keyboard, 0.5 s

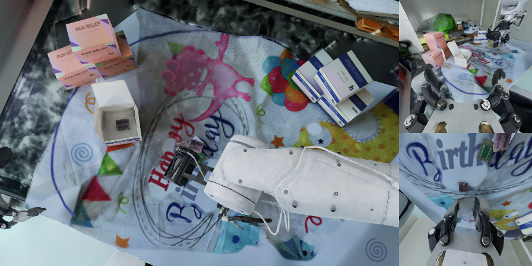R 64 871 61, 0 100 -1, 44 1 90, 34. L -319 797 76, 82 -6 56, 56 0 -83, 120. Camera 921, 0 98 20, 100 0 0

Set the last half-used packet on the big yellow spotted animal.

R> a14 f1 s2 e1 x1
